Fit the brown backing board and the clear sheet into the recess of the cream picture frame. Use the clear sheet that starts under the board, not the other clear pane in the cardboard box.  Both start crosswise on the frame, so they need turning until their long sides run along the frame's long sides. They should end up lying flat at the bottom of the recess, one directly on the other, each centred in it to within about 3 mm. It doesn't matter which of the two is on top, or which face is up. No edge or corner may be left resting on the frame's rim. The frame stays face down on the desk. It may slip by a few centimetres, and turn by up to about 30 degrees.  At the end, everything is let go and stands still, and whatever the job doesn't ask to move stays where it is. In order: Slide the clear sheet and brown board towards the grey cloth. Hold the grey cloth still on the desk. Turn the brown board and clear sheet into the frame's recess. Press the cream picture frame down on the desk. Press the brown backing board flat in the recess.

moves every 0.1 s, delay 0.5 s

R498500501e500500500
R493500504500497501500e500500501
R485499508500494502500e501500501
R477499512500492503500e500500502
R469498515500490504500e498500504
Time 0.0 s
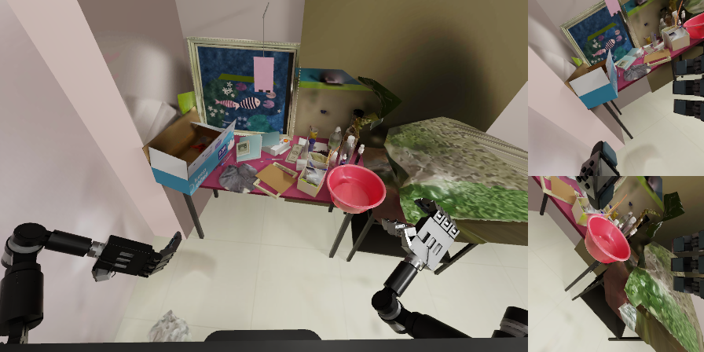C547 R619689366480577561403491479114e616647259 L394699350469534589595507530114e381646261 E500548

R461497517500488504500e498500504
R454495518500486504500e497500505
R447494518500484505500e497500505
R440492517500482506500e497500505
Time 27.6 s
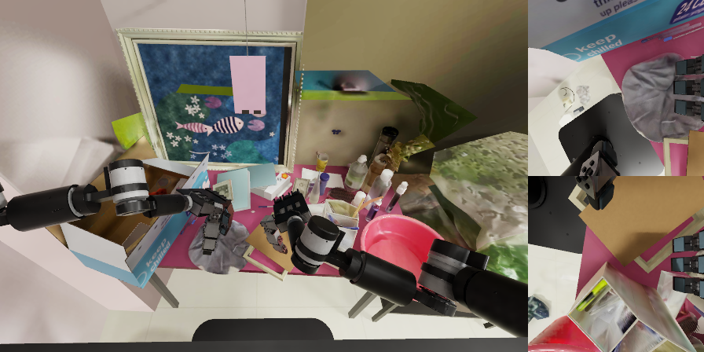C547 R517689356532586460445483418114e583635294 L452672345472574438478558579114e359600320 E500548

R496501492
R494500491e493503488
R493500489e492503487
R494500489
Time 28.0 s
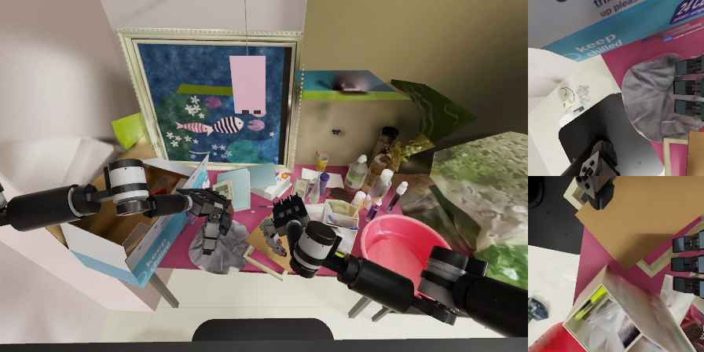C547 R516692355532586460445483418114e582636291 L452672345472574438478558579114e359600320 E500548

R494500490
R494501489
R494501490
R494500490
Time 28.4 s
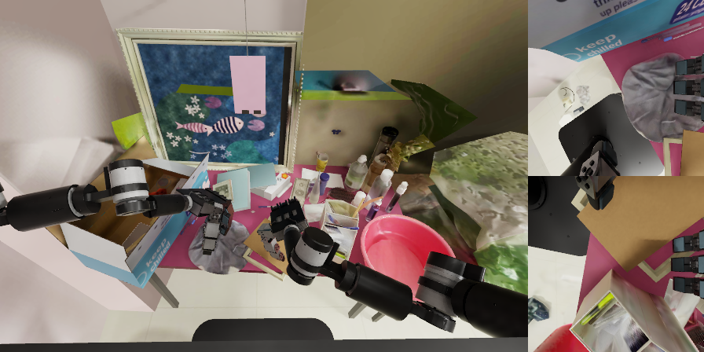C547 R514693351532586460445483418114e581636288 L452672345472574438478558579114e359600320 E500548

R493500489
R494501490e493502488
R495501491e494502488
R495501490
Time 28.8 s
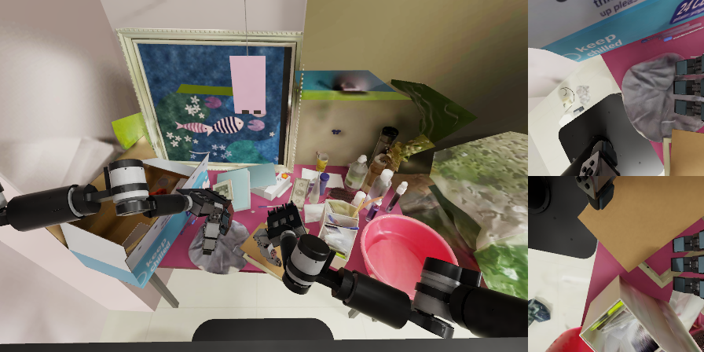C547 R511693347532586460445483418114e578637285 L452672345472574438478558579114e359600320 E500548

R498499497
R502498503
R502493503
R501488502
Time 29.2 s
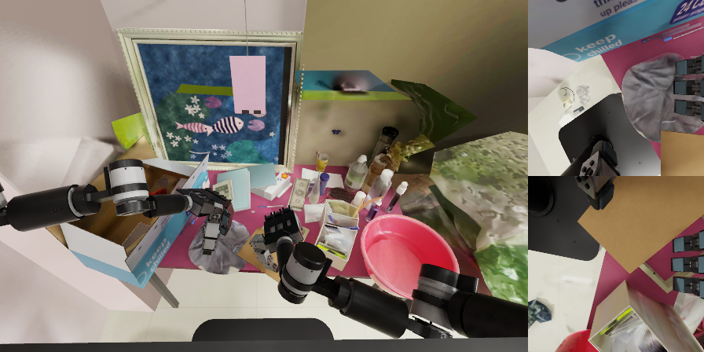C547 R509693343532586460445483418114e576637282 L452672345472574438478558579114e359600320 E500548

R501487502
R501493501
R497496496500504502500 L503500501
R494494491498508503500 L506501502499501501500
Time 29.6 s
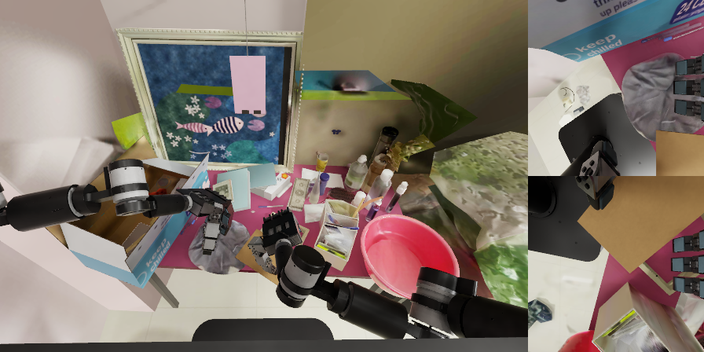C547 R508692341533586460446483418114e575637281 L452672345472574438478558579114e359600320 E500548

R493493490497508504500 L507501502499501502500
R492494492498507504500 L506500502
R493495491498508504500 L506501502499500502500
R493494490497509505500 L507501503498500503500
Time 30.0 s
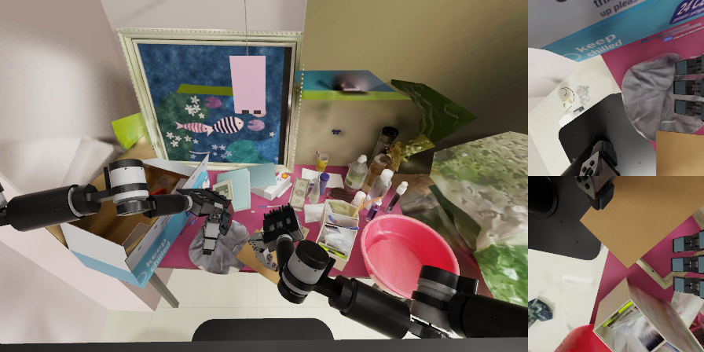C547 R509688342531586460444482419114e575637281 L452673345472573438478558579114e360600320 E500548

R493493490497510505500 L508501503
R496496493498506503500 L505500502
R496495493498507503500 L505501502499500502500
R495494491497510505500 L508501503499500503500
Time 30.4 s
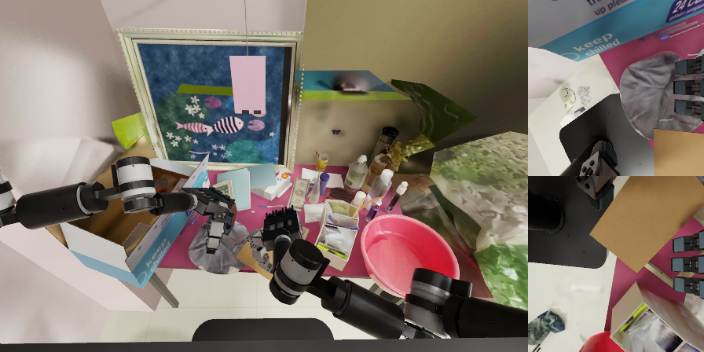C547 R505685338520586453436475428114e570635279 L455673346469572438477558578114e364600322 E500548

R495494491497509505500 L509500502499500502500
R496494490497511506500 L509501503499500503500
R496493489496514507500e492495503 L511502504499500503500
R498496493497509504500e496496507 L508500502
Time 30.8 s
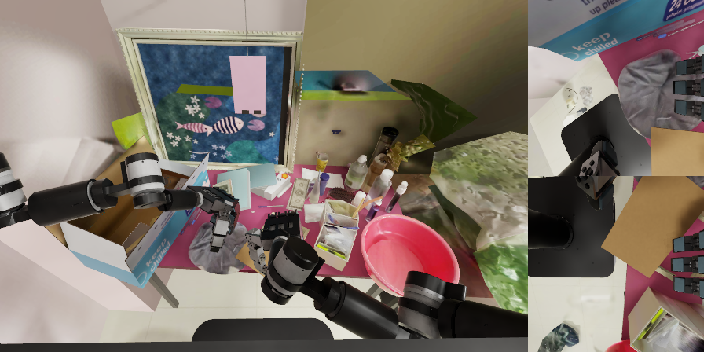C547 R504682334508585448429469437114e565634277 L457673347467570436475559577114e369600323 E500548

R499495494497509504500 L509500502499501502500
R498494491496514507500 L511502504498501504500
R500495490495516508500 L513502505498500503500
R502495491495515508500 L513501504498500503500
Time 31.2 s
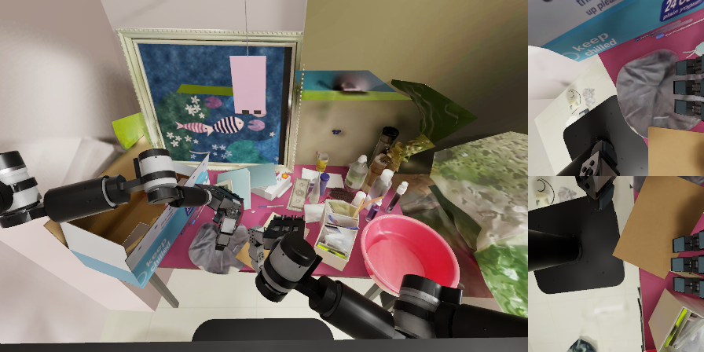C547 R502680330493582444423460451114e562632275 L461674349465568435473559576114e374600325 E500548

R502497495497508504500e502500506 L507500502
R503499496498508504500e504501508 L508500502499500502500
R504498496497511506500 L509501504
R504499496497509504500 L508501503499500502500
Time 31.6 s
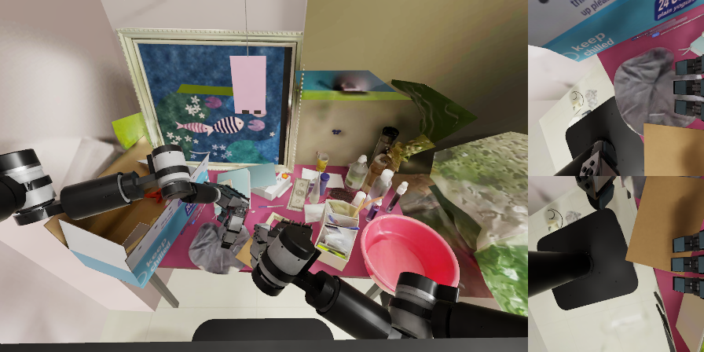C547 R501678327472577442419449471114e560631276 L465674351461564434471559575114e382600326 E500548

R505499496497509504500 L507501502
R506499496497509505500 L508501502499500502500
R506500496497509504500e507503504 L507501502
R504500498498506503500e506502507 L506500501499501501500
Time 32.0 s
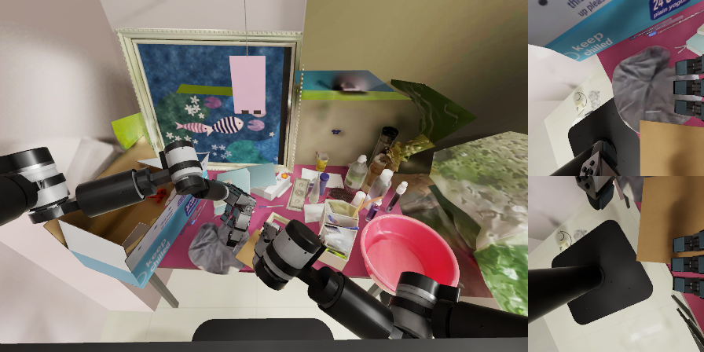C547 R502676325459572444420442483114e560631276 L468675352459562433469560574114e388600326 E500548

R504500499498505503500 L505501502499501502500
R505500498498506503500 L506501502
R505501498498506503500 L505501501
R505501498499505503500 L504501501500500501500
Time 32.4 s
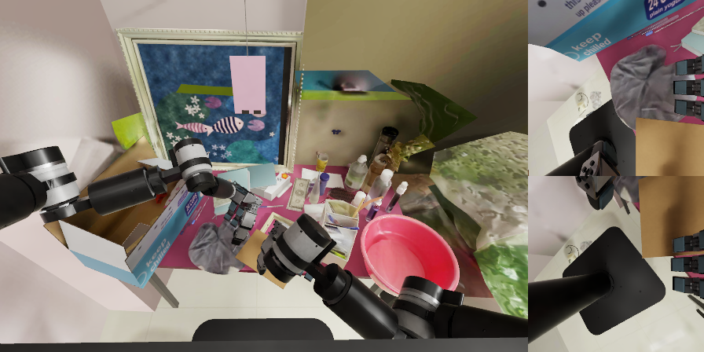C547 R505676322445565448424435500114e561632275 L472675353457560432467560573114e395599327 E500548

R505501498499505502500e506503504 L504501502499500502500
R503500499499504502500e505501507 L504500501
R503500499499503502500 L503500501
R503501500499503501500 L502500501
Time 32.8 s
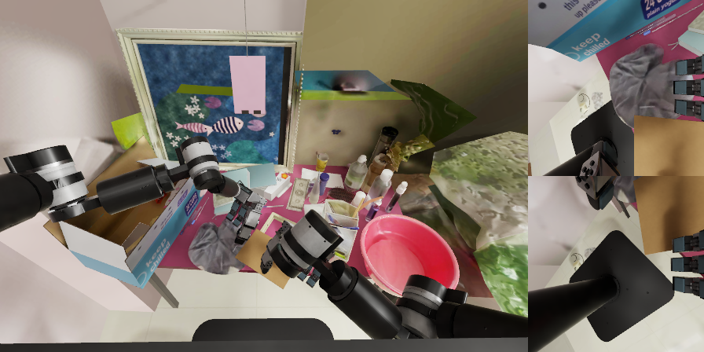C547 R506675322439562451427432506114e563632276 L473675354456558432466560573114e398599326 E500548

R503501500499502501500 L502501501
R503501500499502501500 L502501501500500501500
R502501499499502501500 L502500500
R502500499499502501500 L503500500
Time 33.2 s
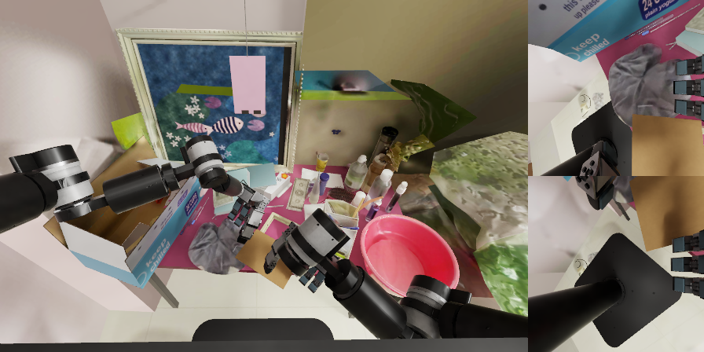C547 R508675322433559455430430513114e565633277 L475676355455557431465560572114e401598326 E500548

R503501499499503501500 L502501501
R502501500500503501500 L502500501500500501500e505494502
R502501500500502501500e505502504 Le505493502
R503500499499502501500e506502505 L502500501
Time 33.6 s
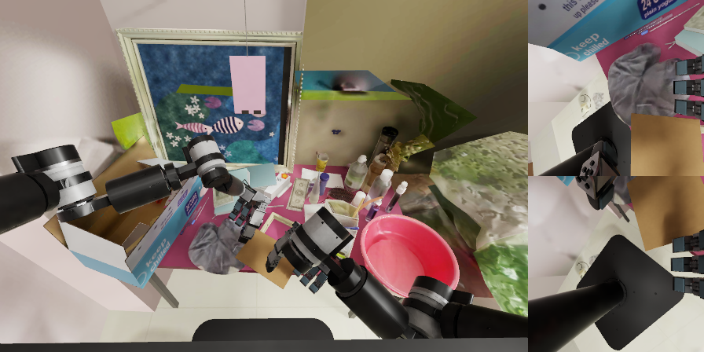C547 R509676322431557456431429516114e566634276 L476676355454556431465560572114e403598326 E500548

R503500499499502501500 L502501501499500501500
R502501500499502502500 L502501500
R502501499 L503500500
R502501499500502501500
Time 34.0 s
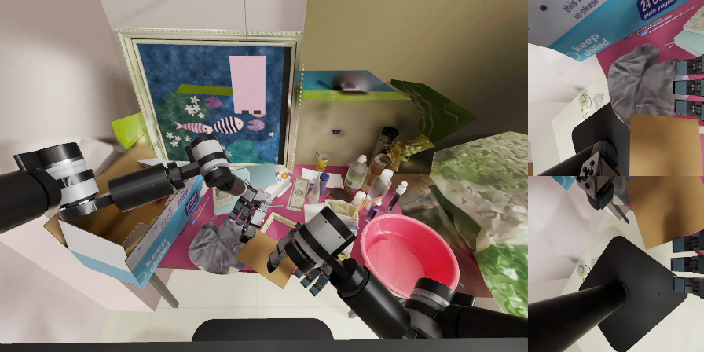C547 R510676321428555458434428520114e566634276 L476676355454556431464559572114e405596326 E500548

hold
hold
hold
hold
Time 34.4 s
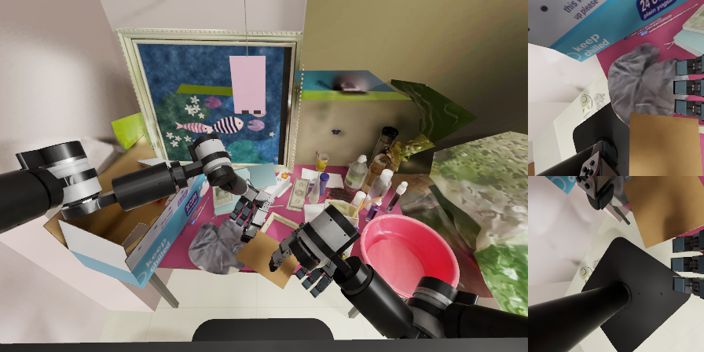C547 R511676321426553459435427522114e568635277 L477676356453555431463560572114e406596326 E500548

R500502501500499500500 L498502495
R501504501500498500500 L495504490
R501505501500498500500 L493506489500499500500
R501505500500498500500 L492506489500498500500
R501503500 L495504493
R501504501500498500500 L495504494
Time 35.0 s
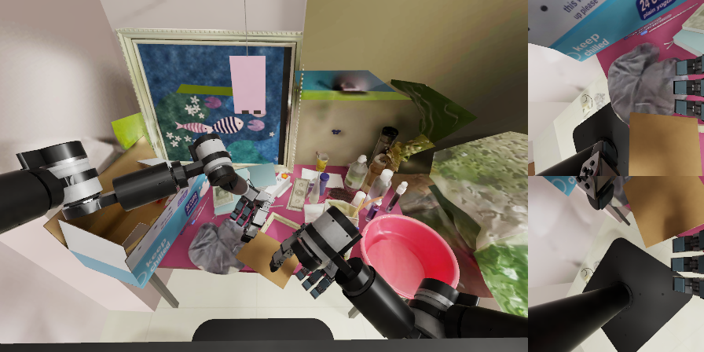C547 R511676321425553460436426522114e569635276 L477676355454555431464559572114e406596326 E500548

R501505501 L494505490500499501500
R500505500500498500500 L493505488
R501506500 L492505489500499500500
R501503500 L495504494
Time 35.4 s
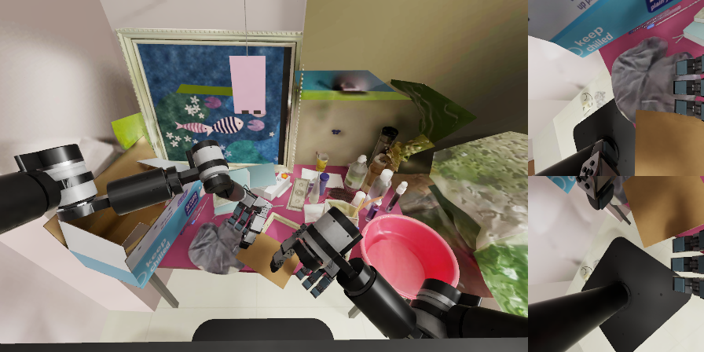C547 R512678322426553458436426521114e570636276 L475678351455555430463560571114e402598326 E500548

R499505501 L499506497
R497509502 L502509498
R497507502 L502508498
R497505502 L502505498e503507495
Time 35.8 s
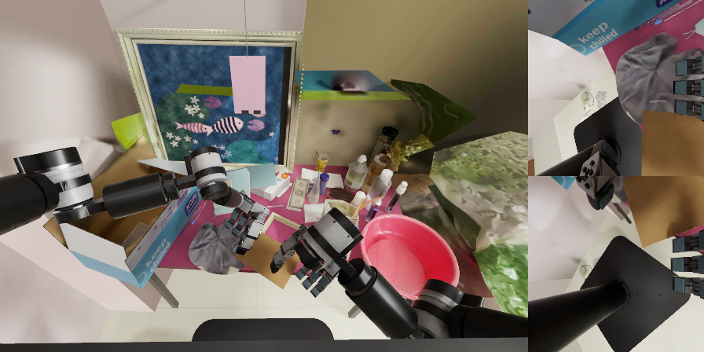C547 R512680322427553456435426519114e571636276 L473679346456555429462560571114e400599326 E500548

R496503502 L503503498e503507496
R495501502 L504502497
R495500503 L504501497
R495500504 L503501497
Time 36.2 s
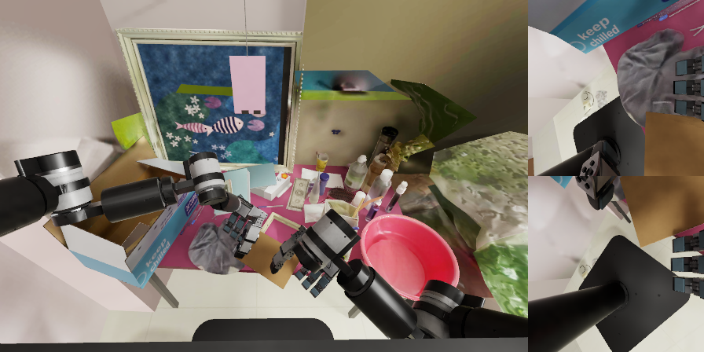C547 R512683323427553456435427519114e571636276 L472682345456555429461559571114e400601325 E500548

R496500503500499500500 L501500499498499498500
R498499502 L499499500497499496500
R499497501501498500500 L497498501496499495500
R500497500501497500500e505501506 L497497501496500494500
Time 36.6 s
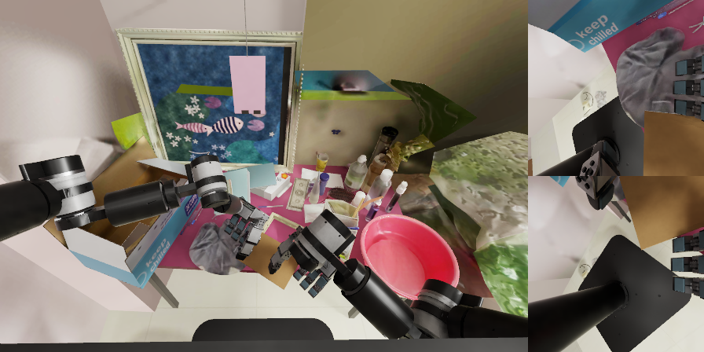C547 R510684323428553456434427519114e570636276 L473683345455555430461559571114e400602324 E500548

R500498501500498501500e505501507 L498497501496500494500
R500498501500498501500 L498498501496499495500
L499498500497499496500
R500496500501495500500 L498496501496499495500
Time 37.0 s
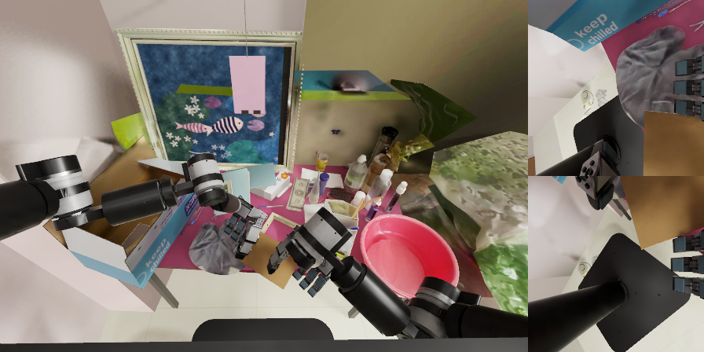C547 R510684323429554454433428519114e569635277 L472683345457555428463562569114e398603324 E500548

R501494498501490499500 L497493502495499492500
R501493499501491500500 L497492502495499493500
R501493500500494500500 L498492501496500495500
R500496501 L500495500498500497500
